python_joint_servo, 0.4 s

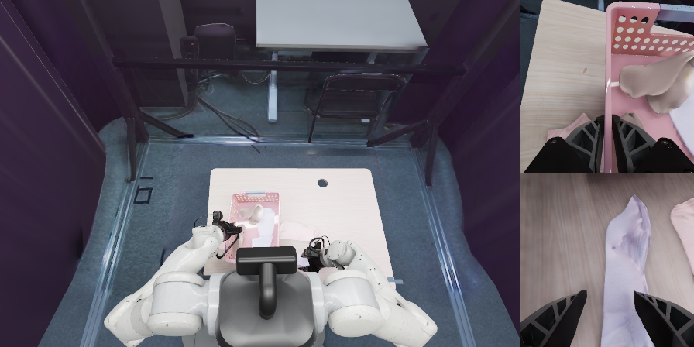R joints -106 -41 67 -99 -7 14 46, 242 -186 24, 11 49 -86, 98 -22 0, 47. L joints 95 -49 -58 -115 -75 32 38, 368 115 123, 55 -30 -78, -8 -95 31, 6. Camera -119 32 1367, 51 -3 -86, -1 -100 3
right.servo_j([-1.841, -0.717, 1.171, -1.733, -0.127, 0.244, 0.808])
right.gripper.move(0.047)
left.servo_j([1.656, -0.864, -1.013, -1.999, -1.314, 0.564, 0.667])
left.gripper.move(0.006)

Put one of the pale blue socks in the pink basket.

right.servo_j([-1.828, -0.736, 1.156, -1.697, -0.139, 0.225, 0.801])
left.gripper.move(0.000)
